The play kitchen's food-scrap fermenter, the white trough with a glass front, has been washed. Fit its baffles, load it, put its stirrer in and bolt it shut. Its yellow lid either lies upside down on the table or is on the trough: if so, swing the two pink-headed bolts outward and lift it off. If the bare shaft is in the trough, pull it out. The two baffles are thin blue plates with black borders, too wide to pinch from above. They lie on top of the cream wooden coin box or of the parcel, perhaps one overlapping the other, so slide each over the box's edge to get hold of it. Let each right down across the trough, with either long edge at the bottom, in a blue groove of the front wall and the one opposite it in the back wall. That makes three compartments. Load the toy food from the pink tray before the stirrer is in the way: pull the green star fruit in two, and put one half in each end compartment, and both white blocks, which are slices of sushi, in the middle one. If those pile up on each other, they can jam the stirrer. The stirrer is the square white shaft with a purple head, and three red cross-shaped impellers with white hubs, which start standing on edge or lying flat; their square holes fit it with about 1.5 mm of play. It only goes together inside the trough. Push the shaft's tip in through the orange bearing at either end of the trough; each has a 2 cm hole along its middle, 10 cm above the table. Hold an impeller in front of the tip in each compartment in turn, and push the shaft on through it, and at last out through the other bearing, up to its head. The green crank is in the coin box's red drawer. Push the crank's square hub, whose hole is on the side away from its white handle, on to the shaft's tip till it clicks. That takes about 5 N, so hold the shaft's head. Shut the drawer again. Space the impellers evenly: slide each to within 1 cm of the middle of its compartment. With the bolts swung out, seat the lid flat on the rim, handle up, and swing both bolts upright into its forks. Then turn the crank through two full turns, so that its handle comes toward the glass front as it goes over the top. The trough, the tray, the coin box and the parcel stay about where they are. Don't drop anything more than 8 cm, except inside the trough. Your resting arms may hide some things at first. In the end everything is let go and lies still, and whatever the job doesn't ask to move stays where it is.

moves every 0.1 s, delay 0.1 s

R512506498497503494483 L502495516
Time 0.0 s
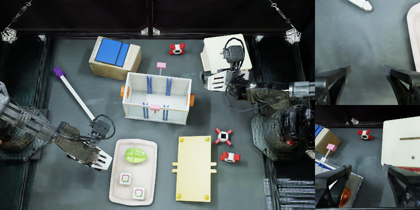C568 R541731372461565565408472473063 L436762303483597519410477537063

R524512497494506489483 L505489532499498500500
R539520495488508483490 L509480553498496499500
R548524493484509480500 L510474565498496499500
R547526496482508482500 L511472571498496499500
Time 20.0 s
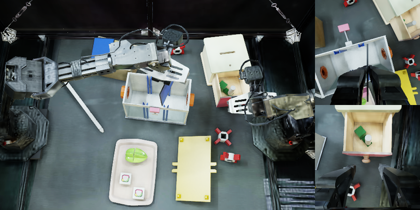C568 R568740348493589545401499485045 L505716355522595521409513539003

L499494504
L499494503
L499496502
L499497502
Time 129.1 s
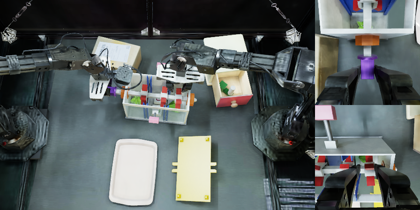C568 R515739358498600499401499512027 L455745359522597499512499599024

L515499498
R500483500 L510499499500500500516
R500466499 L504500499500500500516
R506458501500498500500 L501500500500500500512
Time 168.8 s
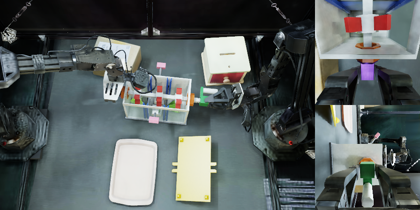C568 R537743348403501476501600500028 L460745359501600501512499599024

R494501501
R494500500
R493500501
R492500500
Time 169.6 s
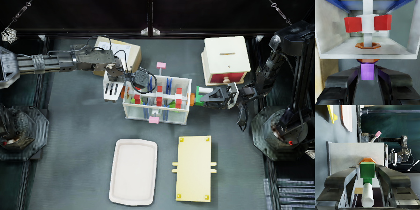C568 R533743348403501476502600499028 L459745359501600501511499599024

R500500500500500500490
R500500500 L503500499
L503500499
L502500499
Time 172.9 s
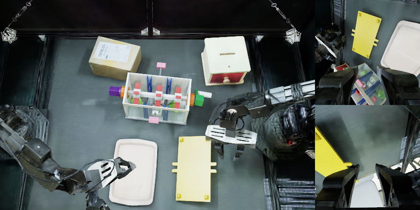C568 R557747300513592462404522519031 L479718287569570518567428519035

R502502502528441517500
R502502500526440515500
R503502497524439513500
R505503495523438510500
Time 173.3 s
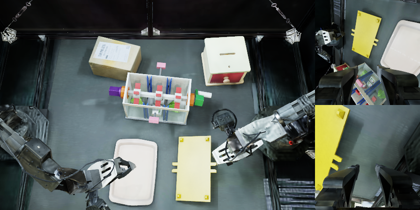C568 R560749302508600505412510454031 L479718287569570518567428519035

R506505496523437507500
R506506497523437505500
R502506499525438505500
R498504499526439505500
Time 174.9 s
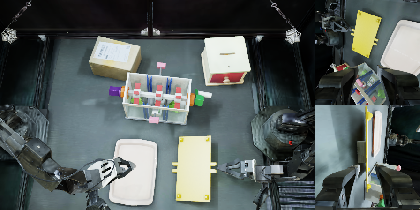C568 R548753293408538507538592497031 L479718287569570518567428519035

hold
hold
hold
hold
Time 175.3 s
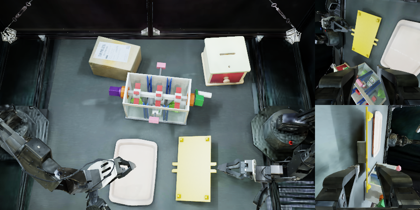C568 R548753293408538507538592497031 L479718287569570518567428519035

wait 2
R489504502
R478509502
R472511504
R472512502
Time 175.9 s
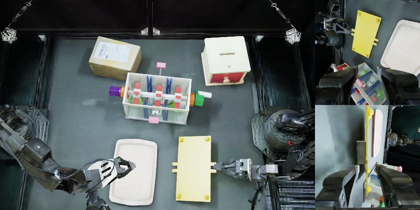C568 R544755294408538508538592498031 L479718287569570518567428519035

R482507498
R492503495
R497500493
R499500494
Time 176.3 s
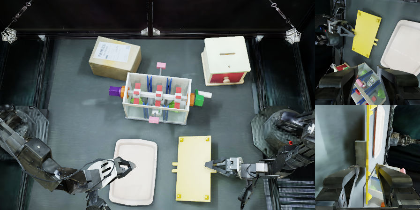C568 R538757296408538509538592499031 L479718287569570518567428519035

R499500495498499500470
R499499494498499500470
R499499496498500500484
R499500497
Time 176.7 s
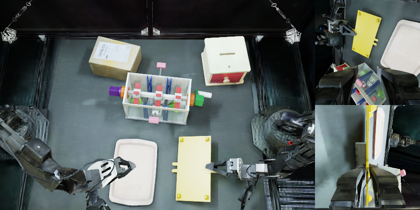C568 R538757295408538508538592498004 L479718287569570518567428519035

hold
R500499499
R500489499
R500479499
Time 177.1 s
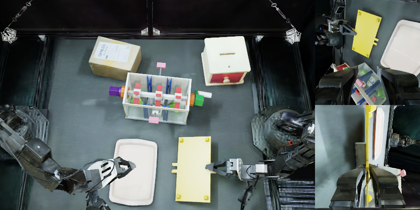C568 R538757294408539507539592497004 L479718287569570518567428519035

R499468500497503500497
R498462501495506501497
R495463499483519500497
R493466497471530499497
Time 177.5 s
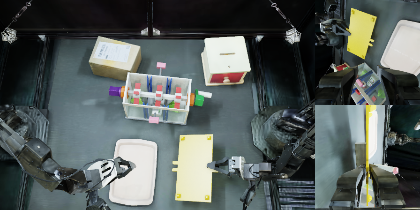C568 R538747294409540511539592490004 L479718287569570518567428519035

R491468495463535498497
R490468495461537497497
R490468496459536497497
R489467495456535497497
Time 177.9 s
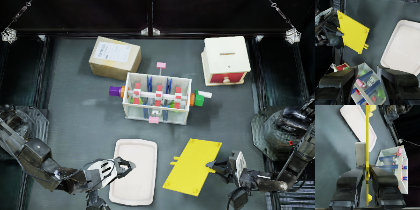C568 R535736292419551527527575439004 L479718287569570518567428519035

R489469493454532497497
R488471492453529498497
R488476490452528500497
R487480490452527501497
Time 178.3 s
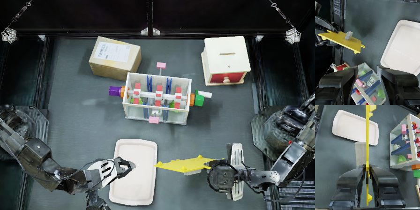C568 R532727291433570523496528404004 L479718287569570518567428519035

R486486489452528503497
R486490489453528503497
R486492489454528504497 L513500496
R486493490455529503497 L525501492
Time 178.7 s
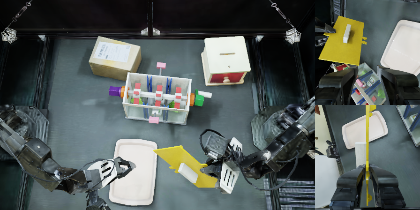C568 R528724288437578503460471413004 L479718287569570518567428519035

R488496492457529502497 L543502487
R489498493458528502497 L555501482
R491498493466522502497 L557502482
R493498494473516502497 L556501483
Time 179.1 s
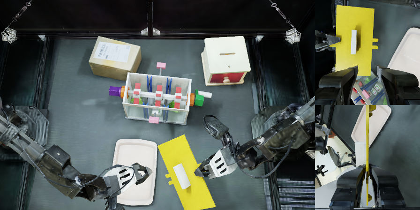C568 R525723285434574487435435462004 L493719283569570518568429518035

R495499497486508502497 L544505489
R497499499495502501497 L533508495
R498499500 L519504498
R498498500 L510500498
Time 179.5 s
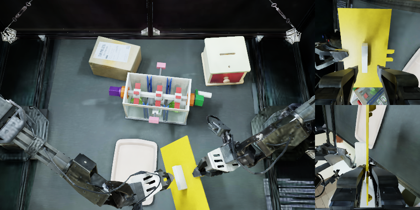C568 R524723284432571481431430482004 L506722280568570519568429518035

R498498500 L506496498
R498498500 L505496498
R498498500 L504496498
R499498500 L504496499
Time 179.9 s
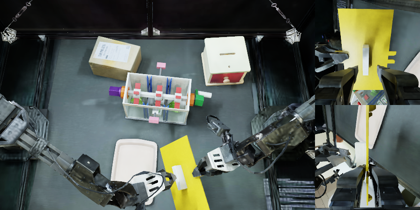C568 R524723284432571481432429481004 L507723280569570519568429519035

L503496498
L502498499
hold
hold
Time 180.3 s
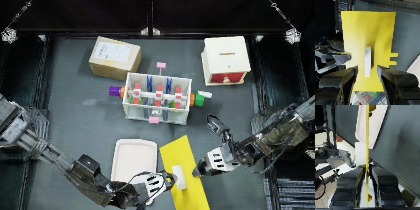C568 R523723284432571481432429481004 L508722280569570518567428519035

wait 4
L505508504501501500500
L511515508501502499500
R499501499 L516520510
L517524509
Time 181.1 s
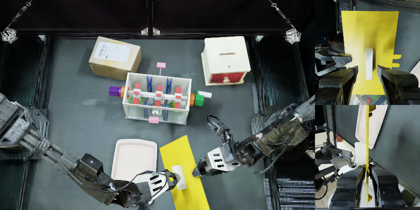C568 R524723284432571481432429481004 L511723281571569517566427518035

L510518506
L504508502
L501500499499500500465
L500498498499500500465
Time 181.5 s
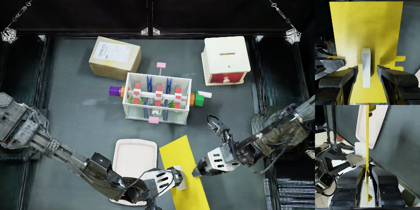C568 R523723284432570481432429481004 L514729283570569518567428517028

L500498499500500500479
R500501500 L500499499500500500486
L500500499500500500486
R500500500 L500499499500500500486
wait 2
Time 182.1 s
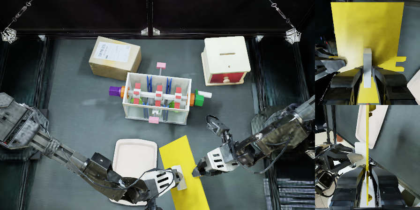C568 R523723284432570481432429481004 L514729283570570518567428517014

R499500500500500500521
R499500500500501500521
R500500501500501500515
hold
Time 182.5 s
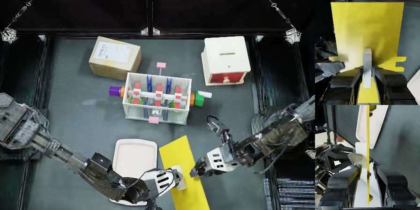C568 R523723284431570481432429481023 L514729283569570518567428517014

R511490503
R522478506
R528473510501502497527
R529474513501504494527
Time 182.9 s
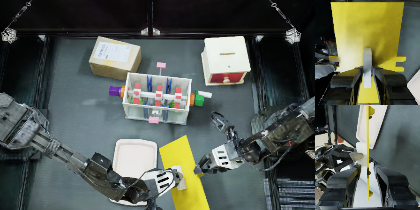C568 R527719286432571482432429482029 L514729283569570518567428517014

R526485531498510479515
R523494547496515467500
R517500567490515464500
R517503573484511467500
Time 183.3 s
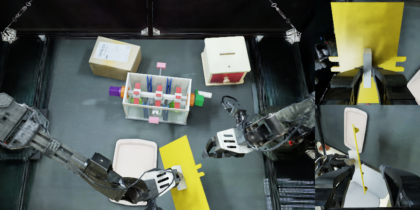C568 R536714299451586488414450490050 L514729283569570518567428517014

R512503577485509476500 L496494518497489502490
R509502576488507483500 L492490534494479505490
R506502575491505488500 L488485556489467509490
R505503576493505489500 L487479571485460511490
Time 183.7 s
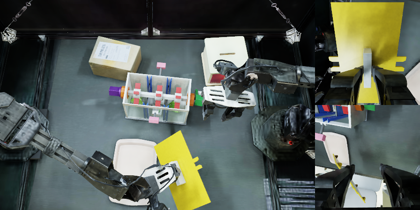C568 R539715327476595480403476502050 L512728289563573525567432530014

R504503578495505490500 L485475579483458513490
R504504578496505490500 L484475579481459514490
R493505576497504491500 L483478576479463515490
R484507574497504491500 L482483573478467516490
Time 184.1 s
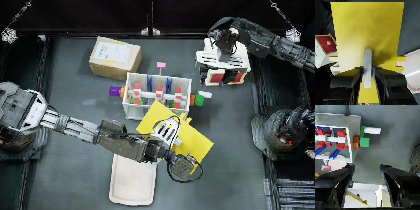C568 R539716355487596476401488508050 L507719315536587533551452572014

R464510563497503493500 L482489573477471515490
R450511553498502495500 L482494573477474514490
R438512542499501497500 L484507568478478513490
R432512534 L486516561479481511490
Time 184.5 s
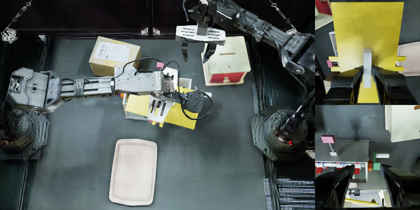C568 R525721378494596474401497511050 L500715341511598517525481595014

R436513525500500499500 L491525538485488507490
R443513519500501499500 L495529518491494504490
R464517507 L498520501496499502490
R481521497 L498513493497501502490
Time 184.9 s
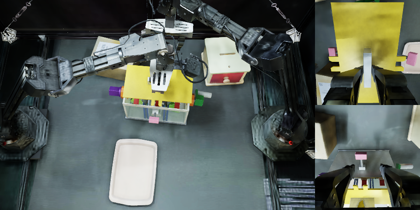C568 R504728388497596473401500512050 L497722356503600503510497599014

R492510495 L498507494
R498502495 L498505495
R500497495 L497505495
R501496495 L498505496
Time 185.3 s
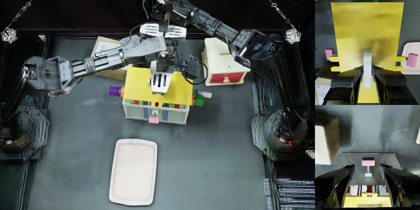C568 R500733388496596474401499512050 L497723356502600502510498599014

R501495495 L498503496
R501495495 L499502498
R500494496 L499502499
R500493498
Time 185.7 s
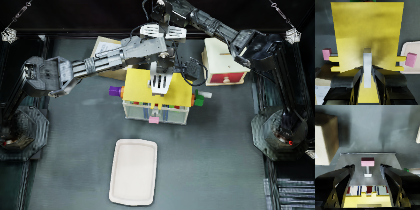C568 R501734387497596473401500512050 L497724355502600501511499599014

R500492499
R500493500
R500496499
hold
